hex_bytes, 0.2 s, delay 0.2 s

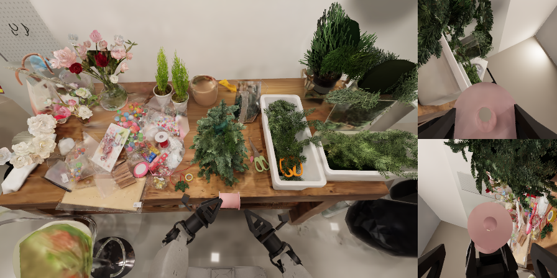R 135 776 178, -62 -24 75, 1 95 31, 86. L 30 763 222, 75 -29 59, 1 -89 -46, 53. Base. Head 0 57. Camera 949, -1 84 54, 100 1 0

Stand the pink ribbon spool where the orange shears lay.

8037FF7FE80A80480C0B28277EA7D88177FF813DD8800800800800800
